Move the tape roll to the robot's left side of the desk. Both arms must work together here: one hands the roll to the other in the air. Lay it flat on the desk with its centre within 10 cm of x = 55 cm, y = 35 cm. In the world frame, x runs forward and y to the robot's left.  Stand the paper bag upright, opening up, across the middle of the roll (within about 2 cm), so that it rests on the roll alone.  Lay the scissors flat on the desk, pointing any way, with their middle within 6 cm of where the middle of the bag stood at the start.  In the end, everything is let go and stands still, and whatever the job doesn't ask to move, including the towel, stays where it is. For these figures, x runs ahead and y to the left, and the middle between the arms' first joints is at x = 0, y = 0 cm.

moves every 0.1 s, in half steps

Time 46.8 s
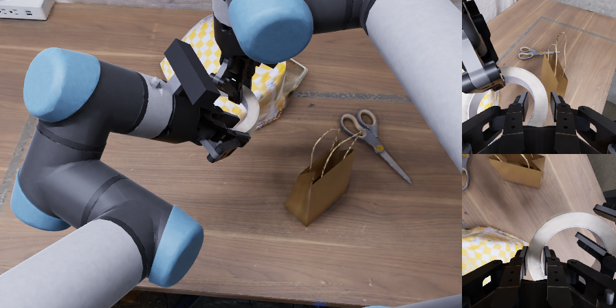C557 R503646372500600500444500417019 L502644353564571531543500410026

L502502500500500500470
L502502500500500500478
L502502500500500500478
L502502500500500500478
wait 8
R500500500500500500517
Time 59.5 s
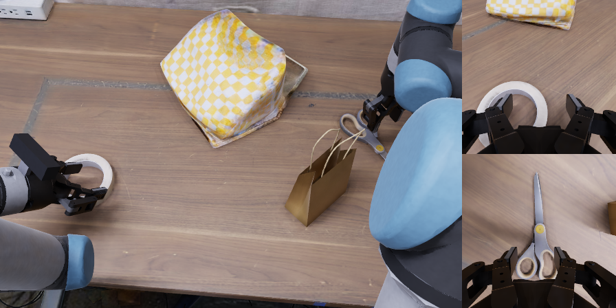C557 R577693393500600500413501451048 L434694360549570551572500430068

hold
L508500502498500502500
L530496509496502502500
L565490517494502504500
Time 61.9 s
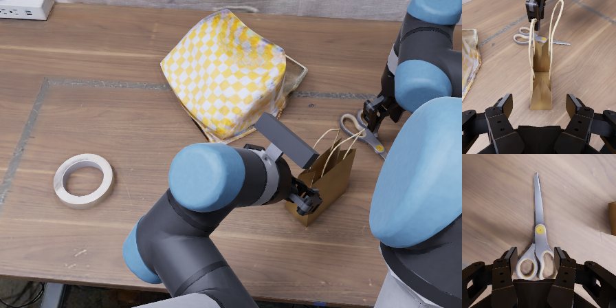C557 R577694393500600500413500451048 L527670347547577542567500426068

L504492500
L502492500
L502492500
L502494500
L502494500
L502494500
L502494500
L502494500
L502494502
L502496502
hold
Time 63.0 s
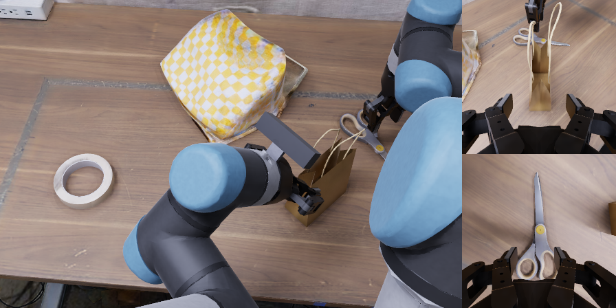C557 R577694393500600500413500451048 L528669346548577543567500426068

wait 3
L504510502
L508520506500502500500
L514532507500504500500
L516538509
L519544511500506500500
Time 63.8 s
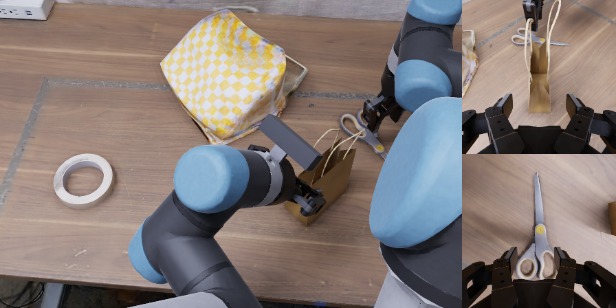C557 R577694393500600500413500451048 L529672347548577542566500425068

L515538511
L517538513
L517538515
L519538517
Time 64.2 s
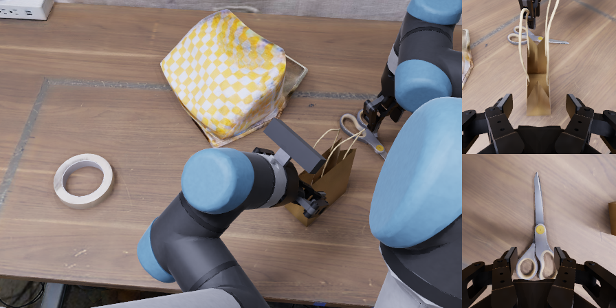C557 R577694393500600500413500451048 L532676349549577542565500424068

L521540519
L517534517
L519534517500500500491
L519534519500500500491
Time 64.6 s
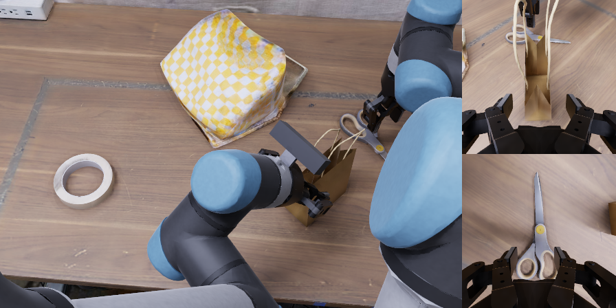C557 R577694393500600500413500451048 L534680351549577542565500424068

L515528515500500500491
L511524512
L506518508500500500493
L502514506500500500487
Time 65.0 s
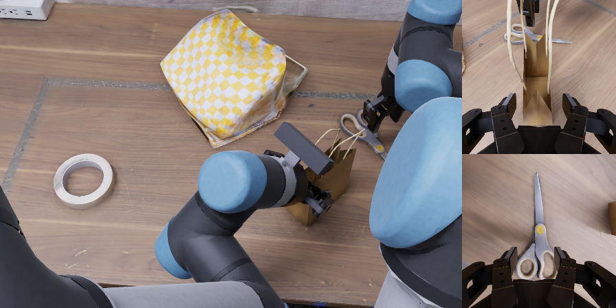C557 R577694393500600500413500451048 L536683352549576542565500424059

L500510504500500500487
L500506504500500500480
L498506502500500500486
L498504502500500500460
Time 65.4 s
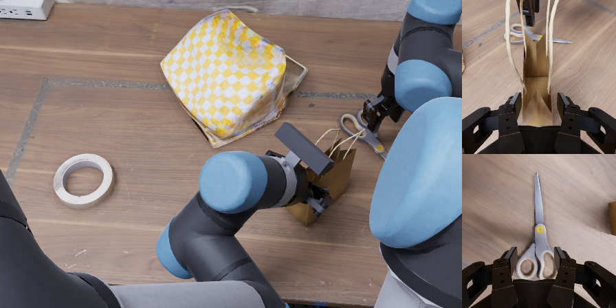C557 R577694393500600500413500451048 L536684352549576542565500424046

L498504502500500500460
L498504502500500502460
L498504502500500502461
L498504502498500502464
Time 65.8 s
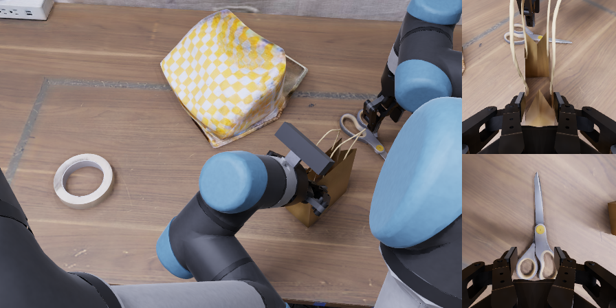C557 R577694393500600500413500451048 L536684352549576542565500424036

L498504500498500500464
L498504500498500500464
L498504500
L498504500
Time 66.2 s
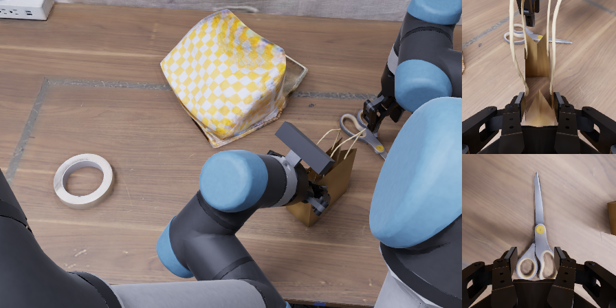C557 R577694393500600500413500451048 L536684352549577541565500424036

L498504500
L498504500
L494494496
L490482492
L486472491
L483464487
L481458485
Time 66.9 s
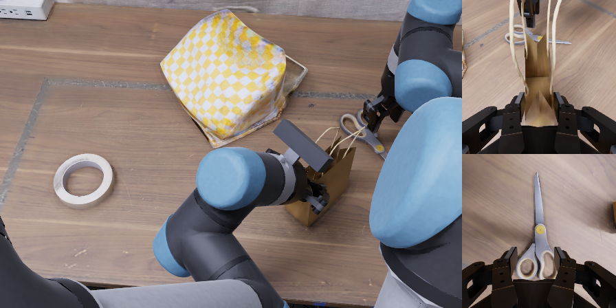C557 R577694393500600500413500451048 L535681352549577541565499424036

L481456485
L481456485
L481454483
L483464487
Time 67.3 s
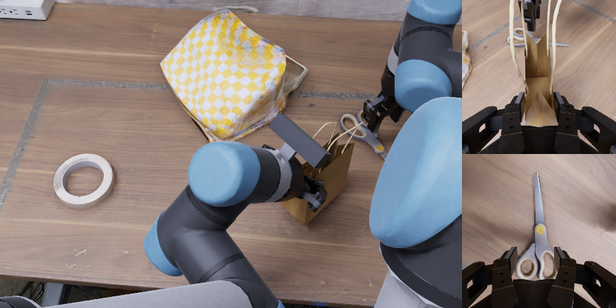C557 R577694393500600500413500451048 L533676350549577541565499424036

L485464485
L485464485
L483462485
L483460483
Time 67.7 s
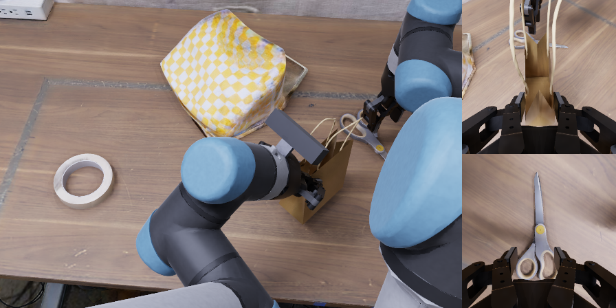C557 R577694393500600500413500451048 L531671349549577541565499424036

L481458483
L481456483
L481456483
L481456483
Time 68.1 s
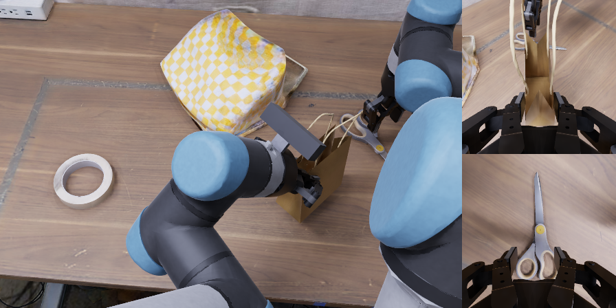C557 R577694393500600500413500451048 L529666347549577541565499424036

L485466485
L489476488
L494486492
L496494494
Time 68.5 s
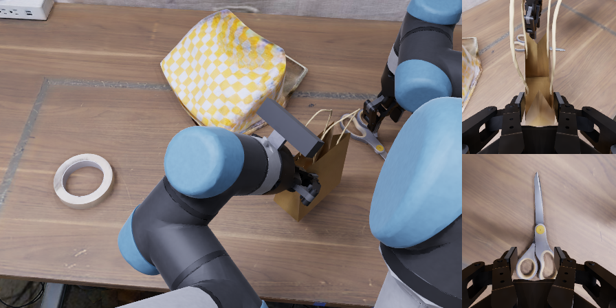C557 R577694393500600500413500451048 L528663346549577541565499424036

L498498496
L498498496
L498500496
hold
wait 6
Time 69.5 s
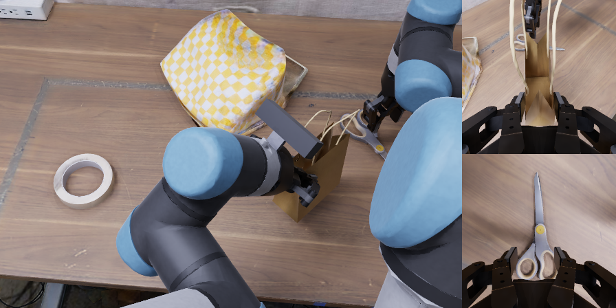C557 R577694393500600500413500451048 L528662346549577541565500424036

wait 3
L488498509500498500490
L449498530500492500490
L392498559500482500490
L322498588500470502490
L252498605500458502490
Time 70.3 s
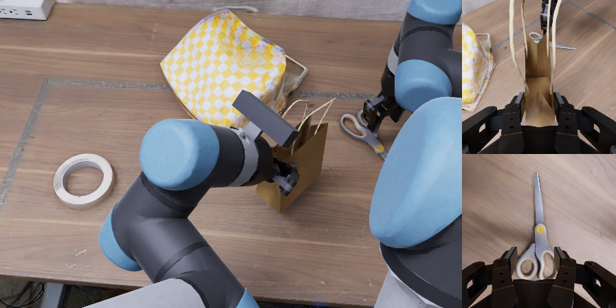C557 R577694393500600500413500451048 L517662352546577544570500428036

L287498583500466502490
L245498579500458500490
L208498563500454500490
L262500547500462500490
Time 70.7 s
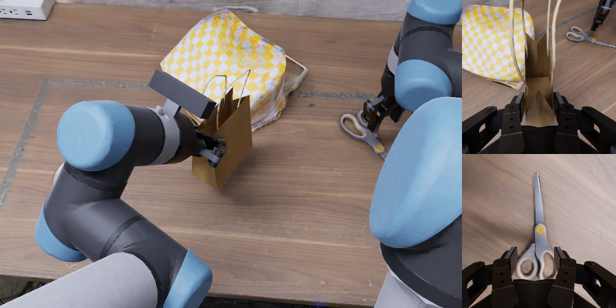C557 R577694393500600500413500451048 L491662361539577551579500439036

L229500530500456500490
L212500509500454500490
L270500500500464500490
L261500483500462500490
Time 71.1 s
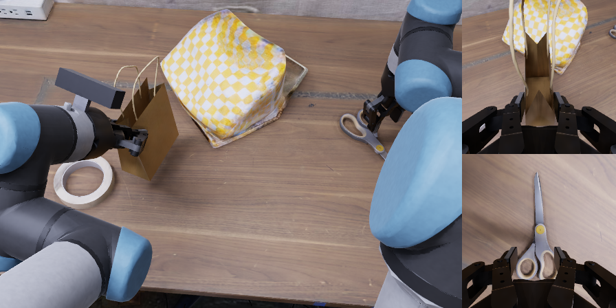C557 R577694393500600500413500451048 L455661365528577558590500456036

L272500468500462500490
L288500461500464500490
L328500462500470500490
L385500471500480500490
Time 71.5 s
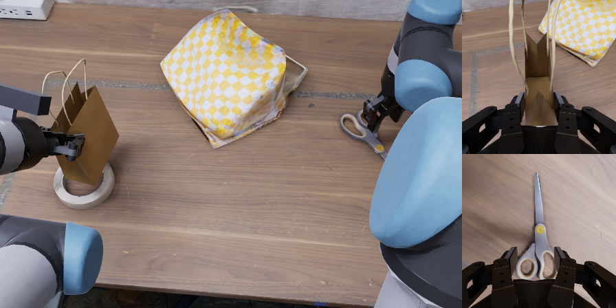C557 R577694393500600500413500451048 L430661361519576562595500470036

L431502481500488500490
L464502490498494500490
L482502493
L492502496
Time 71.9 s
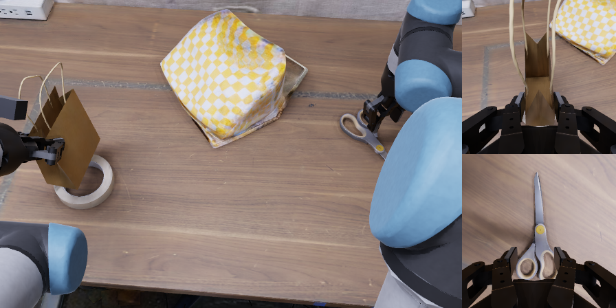C557 R577694393500600500413500451048 L424661359517577562596500474036

L496500498
hold
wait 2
L498512500
L498522500
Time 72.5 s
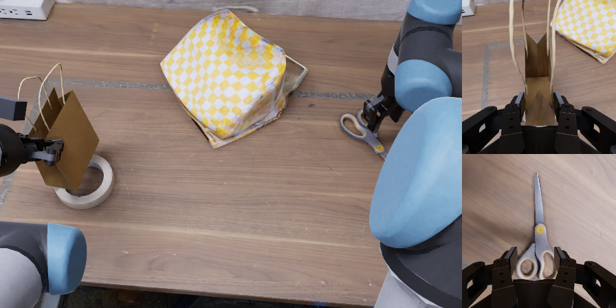C557 R577694393500600500413500451048 L424662359517577562596500474036

L498534502
L498544500
L498550500
L500542500
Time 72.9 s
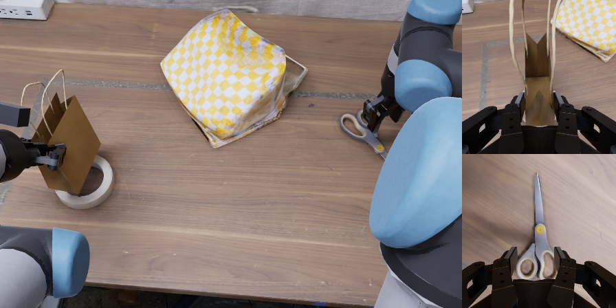C557 R577694393500600500413500451048 L424666359517577562596500474036

L500542498
L500544498
L500548498
L500552498
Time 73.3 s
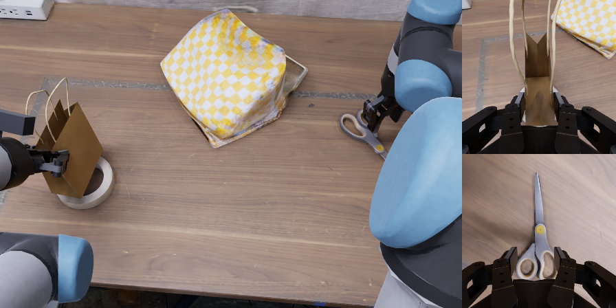C557 R577694393500600500413500451048 L424671359517577562596500474036

L500552500
L500544500
L500534498
L500528498
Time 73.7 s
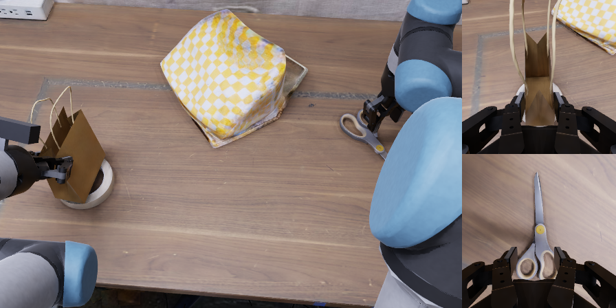C557 R577694393500600500413500451048 L424676359517577562596500474036

L500522498
L500520496
L500514498500500500537
L500510498500500500537
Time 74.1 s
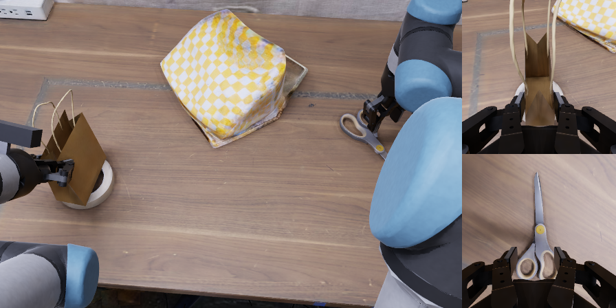C557 R577694393500600500413500451048 L424677359517577562596500474036

L500508498500500500537
L500506498500500500537
L500506498500500500529
L500506500500500500514
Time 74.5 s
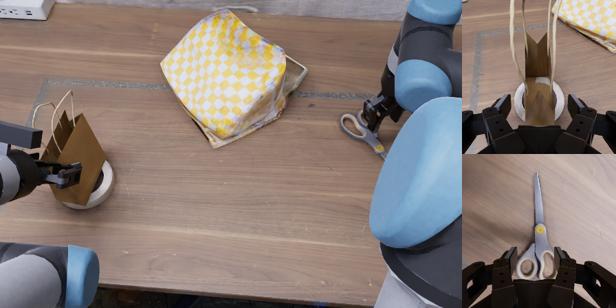C557 R577694393500600500413500451048 L424678359517576562596500474072

L500506500
L500506500
L498496492
L495486484
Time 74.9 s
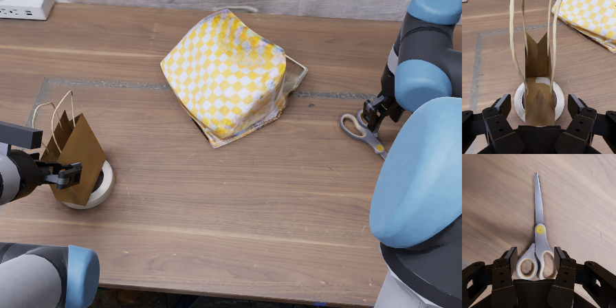C557 R577694393500600500413500451048 L424678359517576562596500474072

L493476476
L493470472
L491466468
L491464468
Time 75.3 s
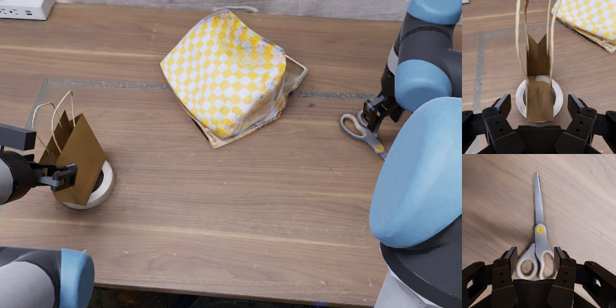C557 R577694393500600500413500451048 L423674356517576562596500474072

L491464466
L493468470
L493468470
L493466470
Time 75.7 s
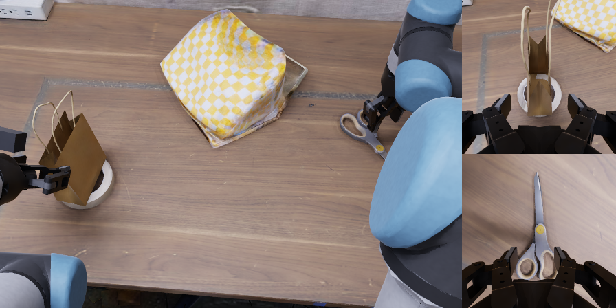C557 R577694393500600500413500451048 L422670353517576562596500474072

L493466470
L491464468
L491464468
L491462466
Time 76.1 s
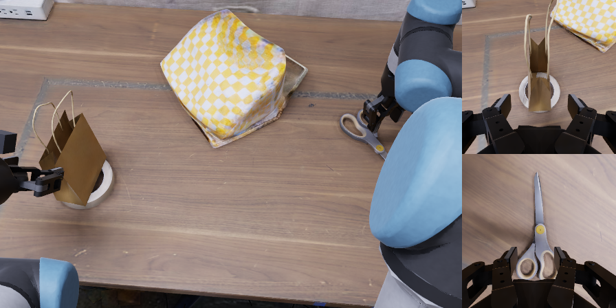C557 R577694393500600500413500451048 L421666349517576562596500474072

L491462466
L493468470
L495476478
L495484486
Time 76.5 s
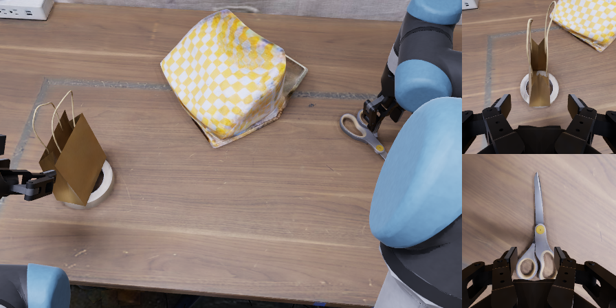C557 R577694393500600500413500451048 L420662346517577562596500474072

L498490492
L498494496
hold
hold
